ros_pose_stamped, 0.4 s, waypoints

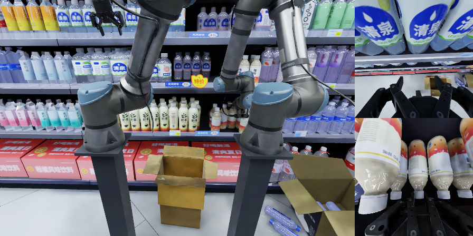R 547 -354 177, 92 0 -40, 0 100 0, 29. L 371 358 604, 45 -2 -89, -2 -100 2, 88. Camera -575 -2 561, 92 3 -40, 3 -100 0
right_pose: {position: {x: 0.5471, y: -0.3542, z: 0.1773}, orientation: {x: 0.000, y: 0.837, z: 0.002, w: 0.548}}
right_gripper: {position: 0.0287}
left_pose: {position: {x: 0.3713, y: 0.3582, z: 0.6043}, orientation: {x: 0.973, y: -0.006, z: 0.231, w: 0.011}}
left_gripper: {position: 0.0876}

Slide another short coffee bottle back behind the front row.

right_pose: {position: {x: 0.5465, y: -0.3546, z: 0.1814}, orientation: {x: 0.000, y: 0.839, z: 0.001, w: 0.544}}
right_gripper: {position: 0.0000}
